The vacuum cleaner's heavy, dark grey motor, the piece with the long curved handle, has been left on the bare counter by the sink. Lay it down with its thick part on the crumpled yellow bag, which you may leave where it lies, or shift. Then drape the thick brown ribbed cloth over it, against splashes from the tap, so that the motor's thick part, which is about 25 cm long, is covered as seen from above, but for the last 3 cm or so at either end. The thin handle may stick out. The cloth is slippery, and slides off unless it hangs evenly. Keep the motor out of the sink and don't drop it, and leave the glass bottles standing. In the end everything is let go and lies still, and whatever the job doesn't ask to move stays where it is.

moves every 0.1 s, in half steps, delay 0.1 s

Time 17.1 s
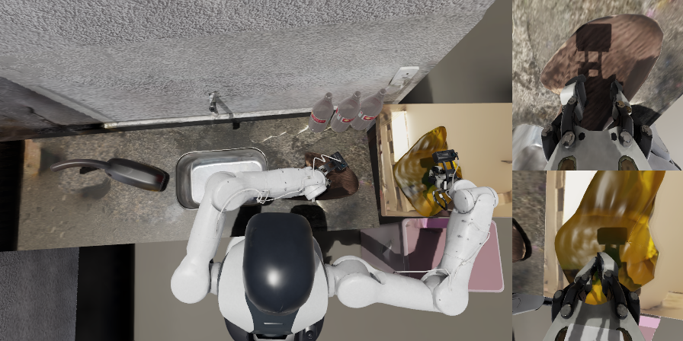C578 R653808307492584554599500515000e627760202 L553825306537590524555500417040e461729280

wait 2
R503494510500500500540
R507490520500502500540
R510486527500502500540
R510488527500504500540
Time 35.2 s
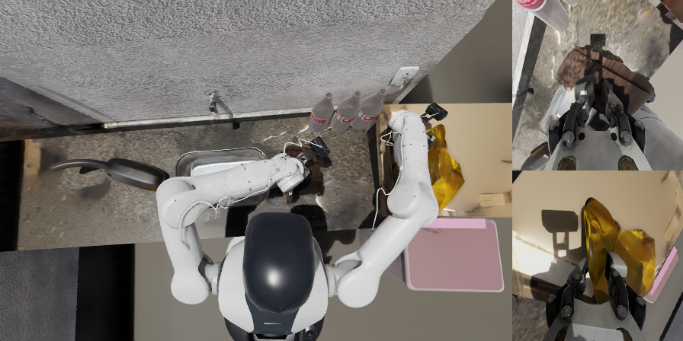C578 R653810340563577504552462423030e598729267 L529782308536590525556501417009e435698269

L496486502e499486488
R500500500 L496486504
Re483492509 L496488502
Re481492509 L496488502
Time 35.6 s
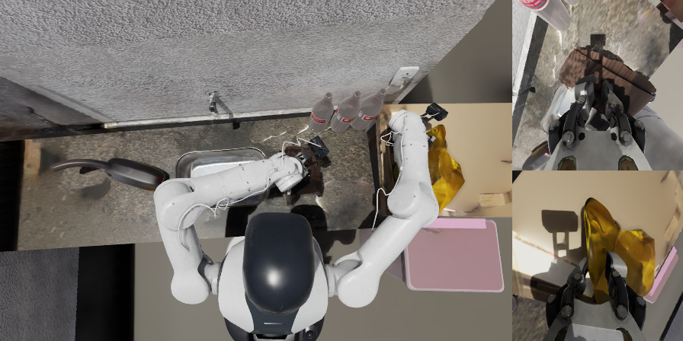C578 R653810340563577505552462423030e598728267 L527780308536590525556501417009e435696267

R502494500 L496488502
L496488502
L496488502
L496488502
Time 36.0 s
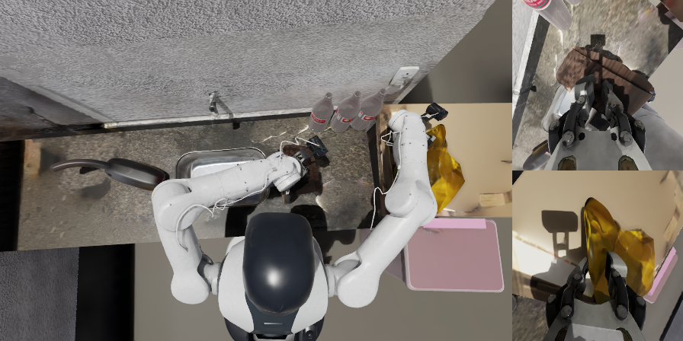C578 R653810340564577504552462423030e596727268 L526779308536590525556501417009e434695267

L498488502
Re481492509 L496486502
Re479492511 L498488502
R502494498 L500492502
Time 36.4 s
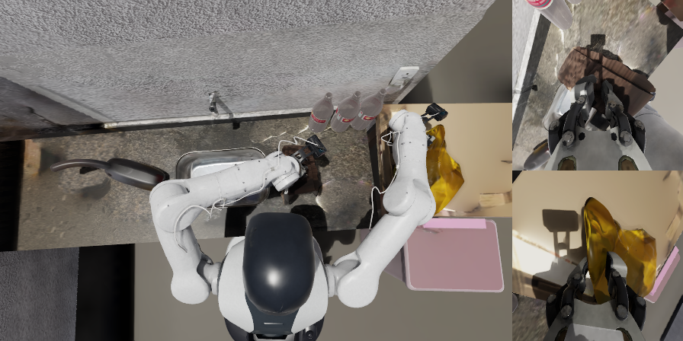C578 R653810340563578505552462423030e594726269 L525778309536590525556501417009e433695266

R502498500 L502494500
L502494502
L502494502
L502494502
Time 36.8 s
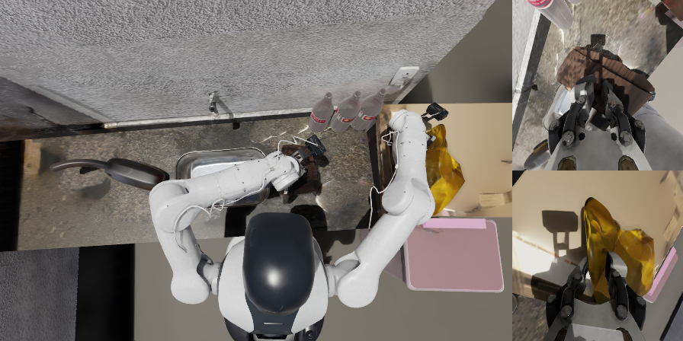C578 R653810340563577505552462423030e594726269 L525778308536590525556501417009e432695266

L502496502
hold
hold
hold
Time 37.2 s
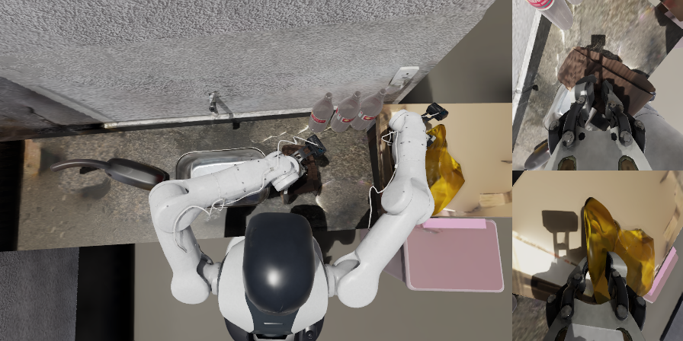C578 R653810340563577505552462423030e593726269 L525777309536590525556501417009e432695266

hold
hold
hold
hold
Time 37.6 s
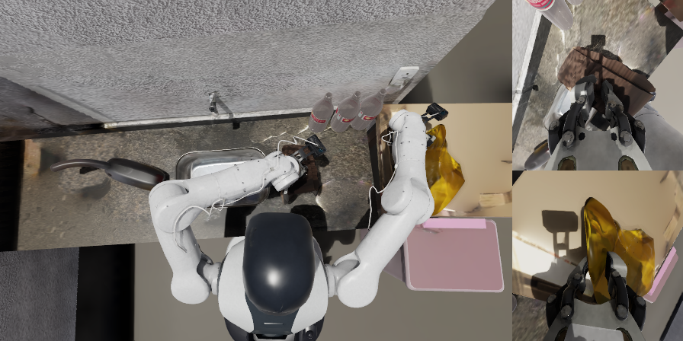C578 R653810340563577504552462423030e593726270 L525777309536590525556501417009e432695266

hold
hold
hold
hold
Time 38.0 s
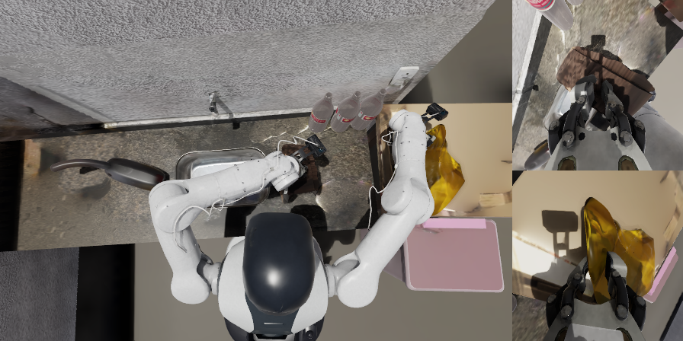C578 R653810340563577504552462423030e593726270 L525777309536590525556501417009e432695266

hold
hold
hold
hold
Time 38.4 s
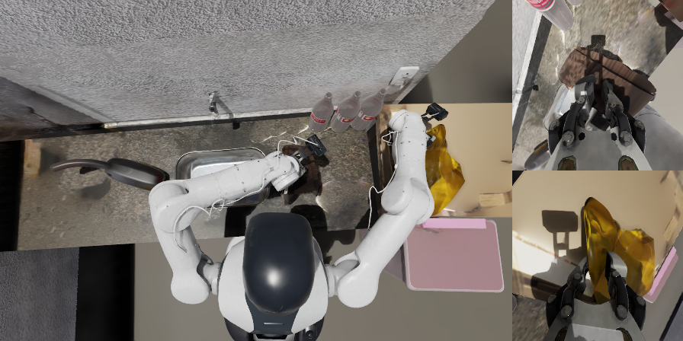C578 R653810340563577504552462423030e593726270 L525777309536590525556501417009e432695266

hold
hold
hold
hold
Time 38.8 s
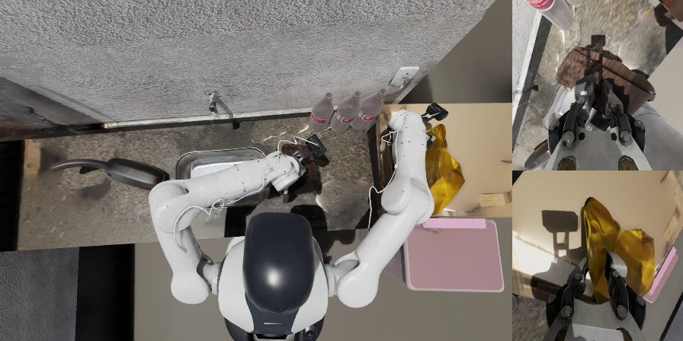C578 R653810340563577504552462423030e593726270 L525777309536590525556501417009e432695266

hold
hold
hold
hold
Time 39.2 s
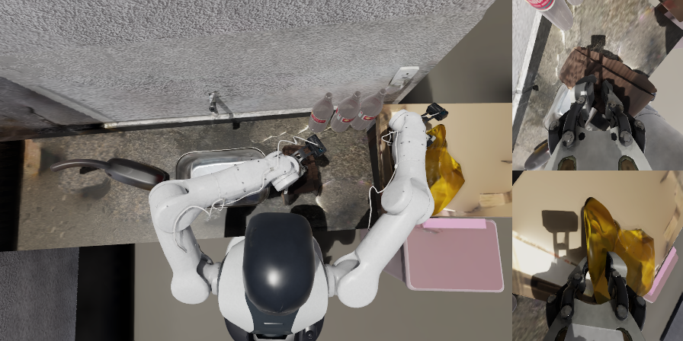C578 R653810340563577504552462423030e593726270 L525777309536590525556501417009e432695266

hold
hold
hold
hold
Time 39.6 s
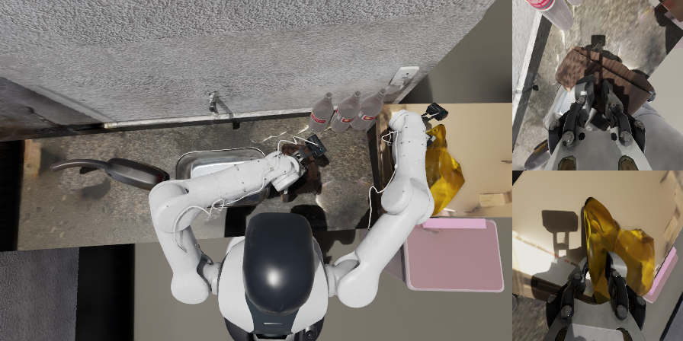C578 R653810340563577504552462423030e593726270 L525777309536590525556501417009e432695266

hold
hold
hold
hold
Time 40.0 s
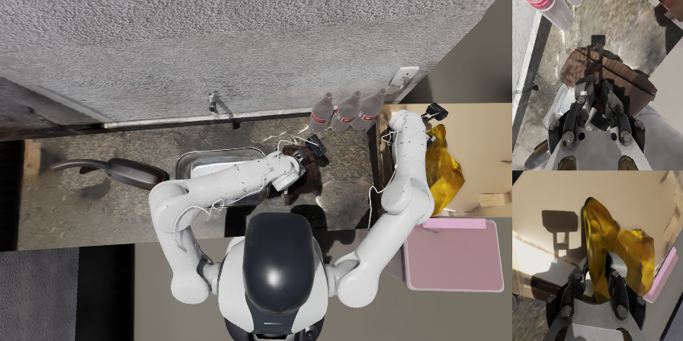C578 R653810340563577504552462423030e593726269 L525777309536590525556501417009e432695266

hold
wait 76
R494500496500498502490 L488498501500496500492
R486500495500494502490 L476498501498492500492
R484500493500494500490 L468500500498490502493
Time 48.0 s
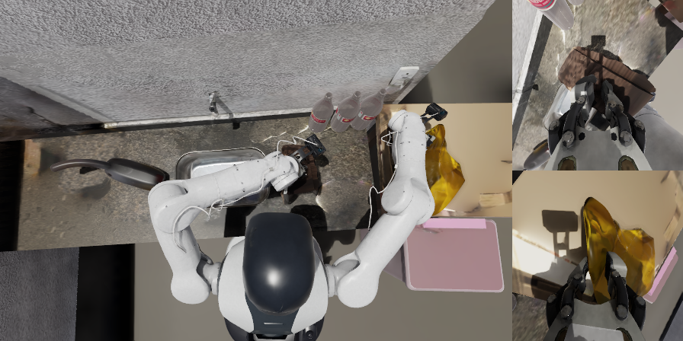C578 R653810340563577505553462424029e593725269 L524777309536590526557501418009e431694266

R484500493500494500490 L468502500498490502492
R484500493500492502490 L468500500498490502493
R484498493500492502490e488474495 L466500502498490502493
R484498493500492502490e484474497 L466500500500492502492
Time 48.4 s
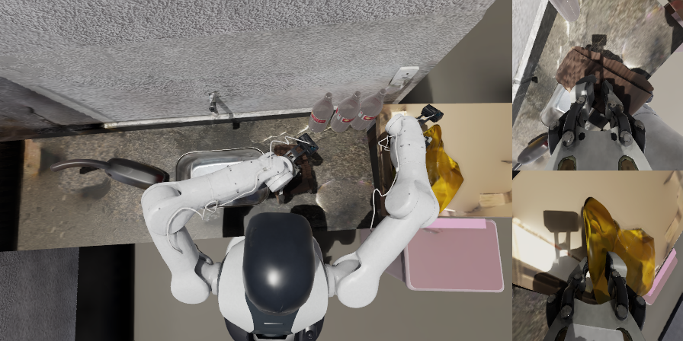C578 R649810338562578509557463427029e594721267 L518777309533590527562501422009e427693264

R487496491498492498490 L466502500498492502493
R494498492 L480500499498494500493
R490498495500496500490 L478500501500492500493
R486498495500494500490 L472500500500492502493
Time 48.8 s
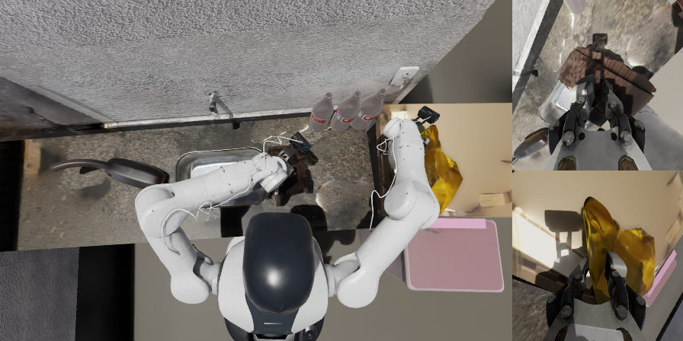C578 R647810337562578511560462430029e592717266 L513776309531591528566500425009e424693263

R484498493500494502490e488480495 L468500500498490502493
R486500493500494502490e486478495 L468502500498490502493
R488496493500492500490 L466502500498490502493
R485498491500492500490 L466500498498490502492
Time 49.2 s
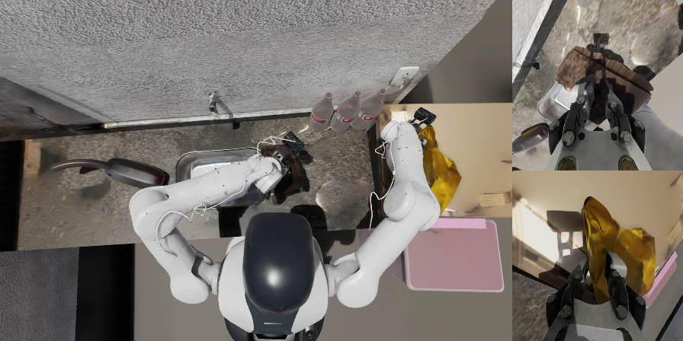C578 R644810336561578514564463433029e591714265 L507776310529591530571501429009e420692261

R483498491500492500490 L468500500498490500492
R486500493500492500490 L468500500498492500492
R492500494 L478502499
R492500494500496500490e488488499 L478502499498494502492
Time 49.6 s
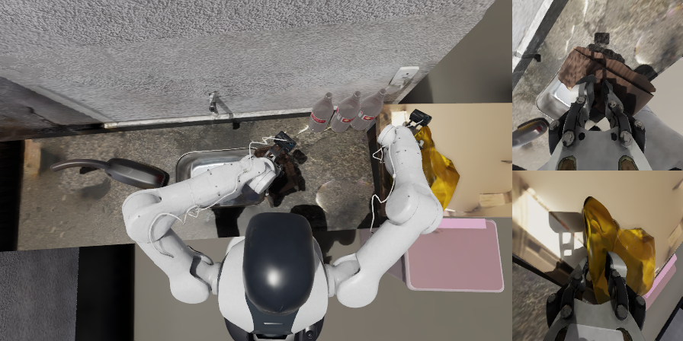C578 R641810335560578518567463436029e591711263 L502776310527591530575500434009e416692259

R488500493500494500490e486484497 L472502500498490502492
R485498491500494500490 L468500500498490502492
R485498491500494500490 L468500500498490502492
R484498493500492502490 L468500500498490502492
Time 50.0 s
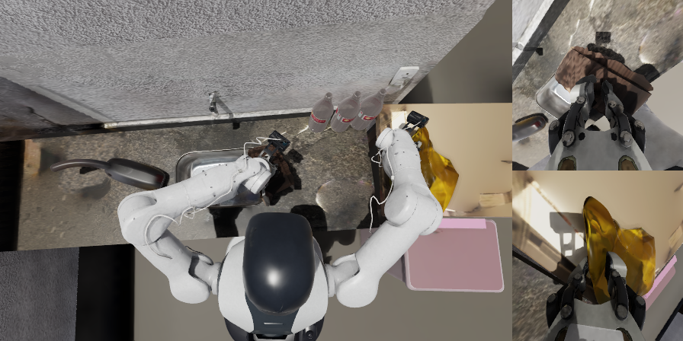C578 R639810334559578520570463439029e589709262 L497776310524592531578500438009e414692258

R484498493500492502490 L466500498498490502492
R486498493500492500490 L466500498498490500492
R486500493500492500490 L468502500498490500492
R490500495 L480502499e495492488
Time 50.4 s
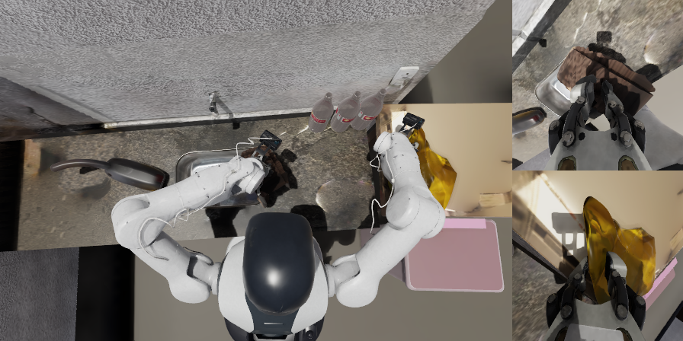C578 R635809333558578524573463443029e589707260 L490776310522592532582500443009e410691256

R490498495500496500490 L480502499500494502492e495492486
R486498493500494500490 L472500500500494502492
R482500493500494500490 L468500500498492502492
R482500493500492500490 L466500500498490502492
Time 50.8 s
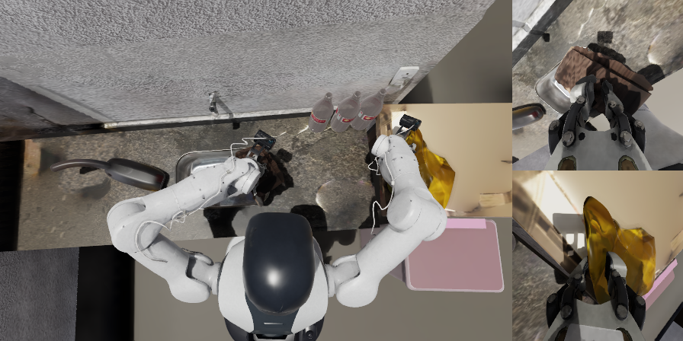C578 R633809332557578526575463445029e589705259 L486776310520593532585500447009e408691253

R482500493500492502490 L468500500498490502492
R482498493500492502490 L468502498498490502492
R484498493500492500490 L468500498498490500492
R482498493500492500490 L468500498498490500492
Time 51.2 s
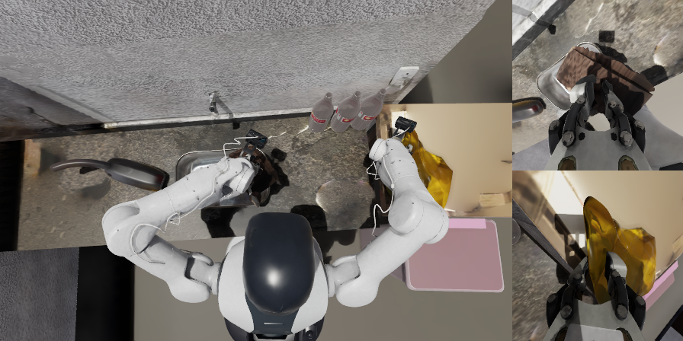C578 R629809330555579529579464450029e589703257 L480775310517593533588501453009e405691251

R488498495 L478502499498494500492
R488498497500496500490 L480502497498494502492
R482500495500494500490 L474502498498492502492
R478500493500492500490 L468500500498490502492
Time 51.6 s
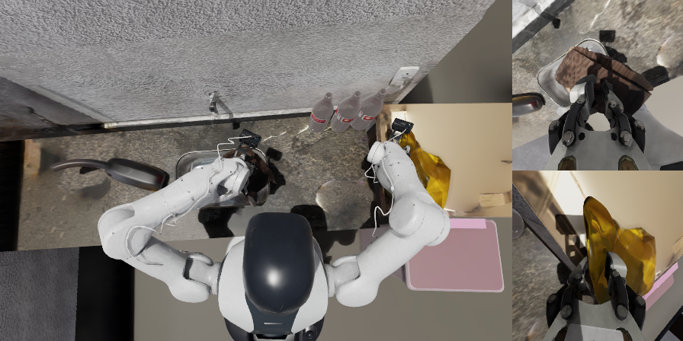C578 R627809329554579531580464453029e589702255 L475775310515593533590501457009e402691249

R476498493500492502490 L466500500498490502492
R476498495502492502490 L468500500498490502492
R476498495502492500490 L468500498498490500492
R476500495500492500490 L468500498498490500492
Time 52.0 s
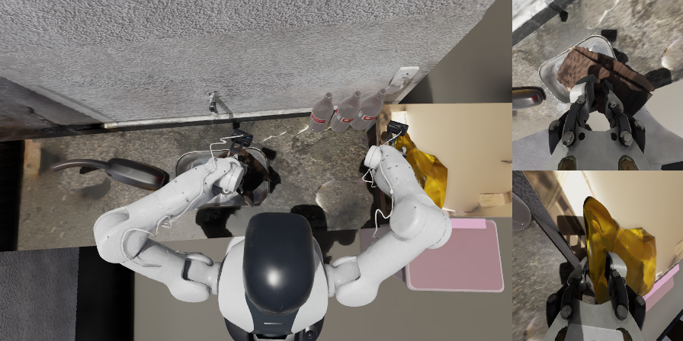C578 R622809328552579534583464457029e589700254 L469775311512594533593501464009e400692247

R476500493500494502490 L466502498498490502492
R484498497 L480502499
R484498497500496500490 L480502499500494500492
R480500497500496500490 L474500498500492500492
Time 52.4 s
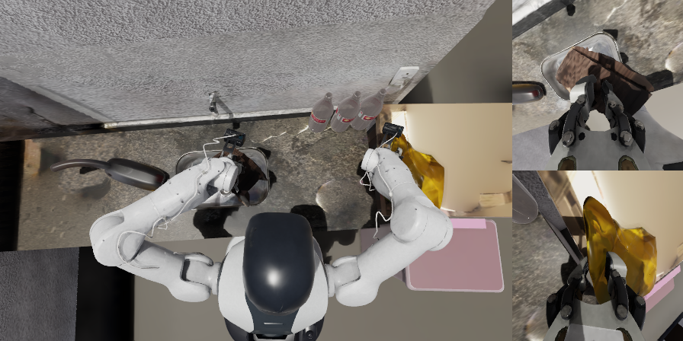C578 R619809327550579536584465460029e589699253 L464775311510594533595501469009e397692245

R474500498500494502490 L468500498498490502492
R476498497500494502490 L468500498498490502492
R476498495 L468500500498490502492
R476498495500494500490 L468500500498490500492e495496482
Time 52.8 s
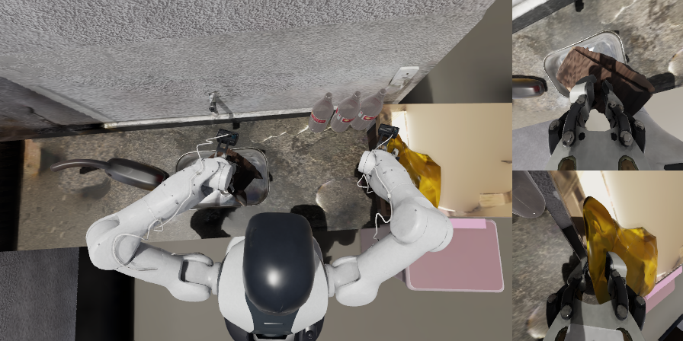C578 R615809326548579538586465462029e588698252 L458775311507594533597502475009e395693243

R474500496500494502490 L468500500498490500492
R474500496500494502490 L466500500498492502492
R482498499 L480502497
R484498499 L480502497498494500492
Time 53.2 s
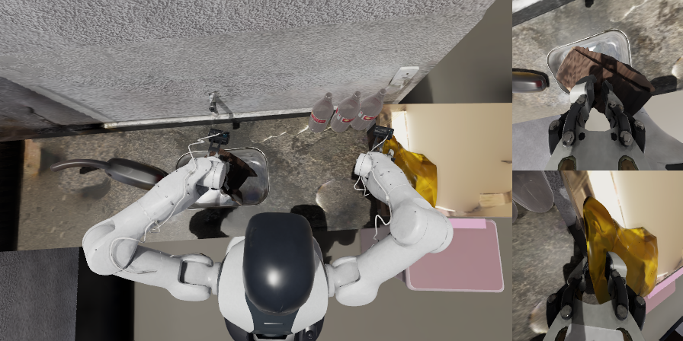C578 R610809325546579539587466465029e588697251 L453775311504595532598502480009e393692240

R480498497500498500490 L474500498498490500492
R474500498500496500490 L468500498498490502492
R474500498500496502490 L470500498500490502492
R476500497502496502490 L468502498498490502492
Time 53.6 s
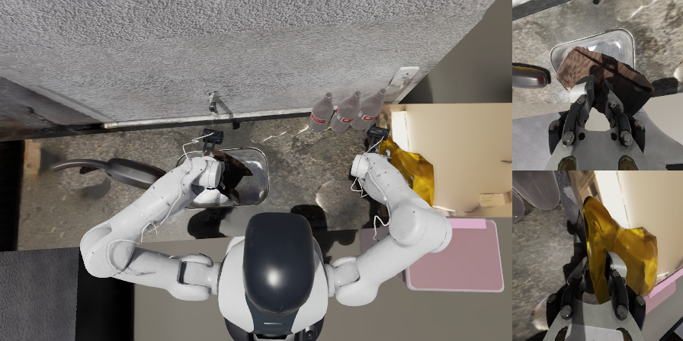C578 R607809325546579540588466467029e587697251 L448774311502595532599503486009e392693238

R476500495 L468502498498490500492e501492482
R476500495500496500490 L468500500498490500492e503490482
R474500496 L468498502500490502492
R472500498500496502490 L470500498498488502492
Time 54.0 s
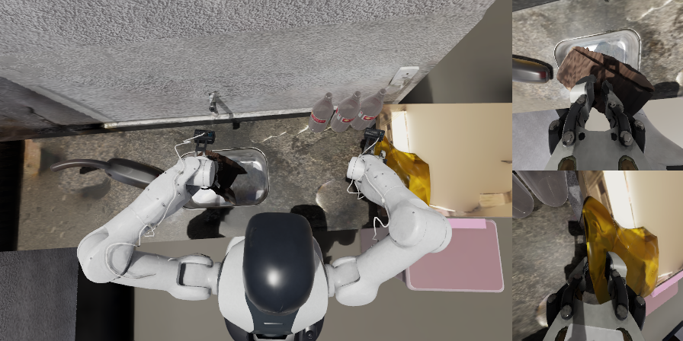C578 R602809324545579542589467469029e586696251 L442774311499595531600503492009e391692235

R470500496 L468500496498488502492
R470500496500496502490e482492501 L468500496500488500492
R470500496500494502490e480490501 L468500496500486500492
R470498496 L469502492498486502492e507488482
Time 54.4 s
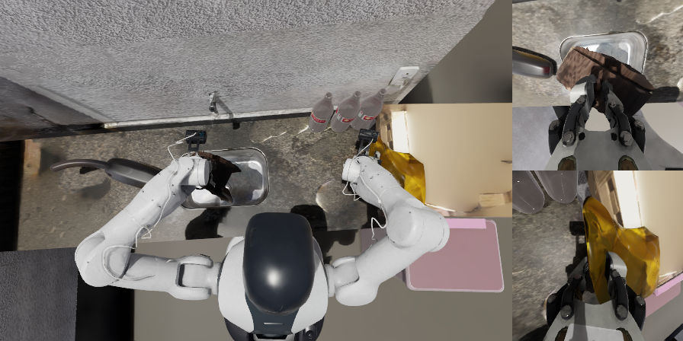C578 R597810324542580543590468471029e584696251 L435774311496595531600504501009e390692232

R470498496500496500490 L469502492498488502492e513484481
R476500497 L476500495500490502492
R476500497500496502490 L480500495500490500492
R472500496 L477502491500488502492
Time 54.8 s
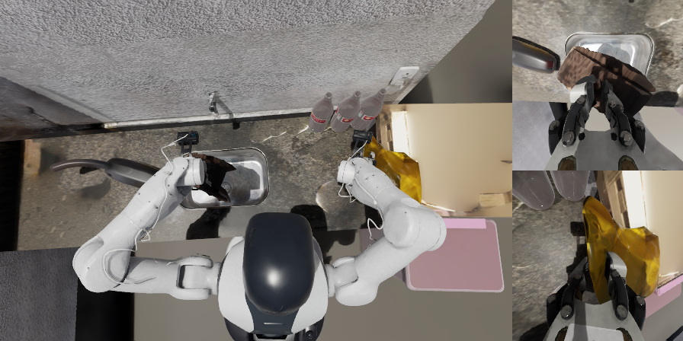C578 R592809323541580544591468473029e582695251 L430774310493595530599505509009e391690229

R468500494500496502490 L475502489500486502492e511488483
R468500496500494500490e478492503 L475502489498486500492e517482481
R470500496e474492504 L471502492500488502492
R468500496500494500490 L473502492500488502492
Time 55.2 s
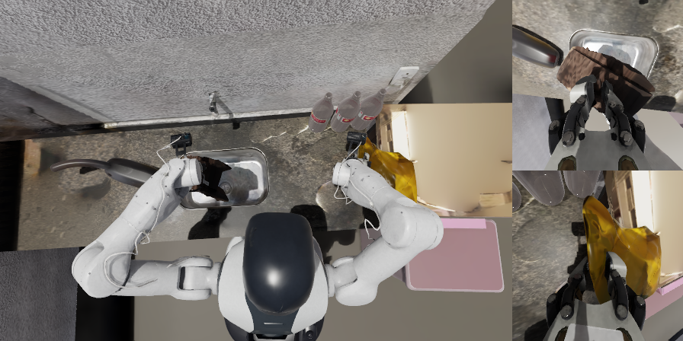C578 R586810322539580545592469475029e580694252 L425774308490595529598505518009e392689227

R480500497 L486502493500492500492
R480502495 L487502491500490500492e521482487
R474500496500496502490 L481502489500488502492e529476484
R466502494 L475502489500488504492
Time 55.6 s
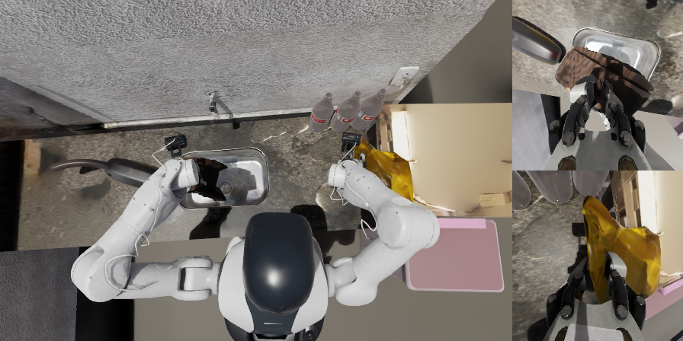C578 R582809322538580546592469478029e578693252 L422774307487595529597505525009e393687224

R468502494500496502490e476492501 L477504489500486502492
R468500496500494502490e472492502 L479504487498486502492e523484487
R470500494 L479502487500486500492e531478484
R480498497 L484500493500492502492
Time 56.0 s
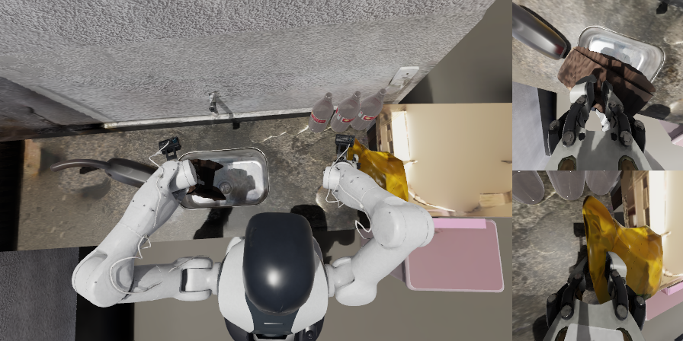C578 R575810321535581547594470480029e574693252 L418775305484595527594506534009e396685222

R480500497500496500490 L485502491500492502492
R476502495 L485504489500490502492
R468502494500496502490 L483504485500486500492e533480486
R468502494500494502490 L483504485500486500492e545474485
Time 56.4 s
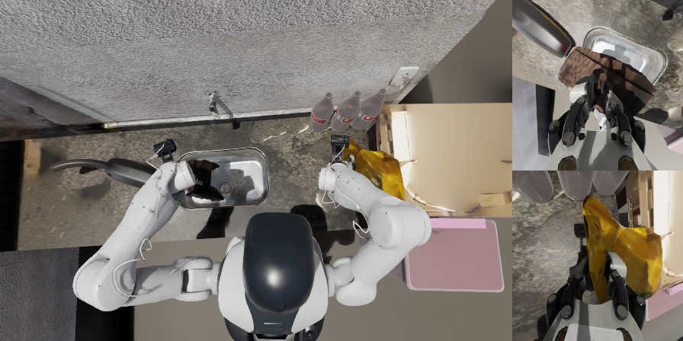C578 R571809321534580549594471482029e572692253 L415775304481595527591506541009e399683220

R468502494e476494501 L475500487500486504492
R468502494500496500490e472494502 L479502487500486502492
R480500495 L487502491500492502492e530486494
R480502495500496500490 L489504489500492502492e540482494
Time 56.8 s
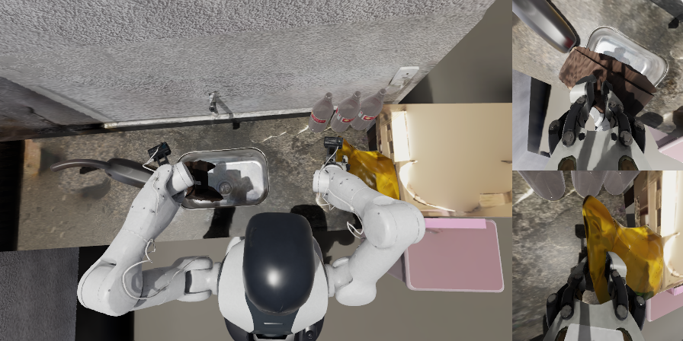C578 R565810320533580550595471485029e569692253 L412775302478594526587507549009e405680218

R474502496500496502490 L483502487500488502492
R468502494 L483504485500486502492
R470504494498496502490 L483502485500486502492e532488494
R468504494 L485504485500488502492e542486494
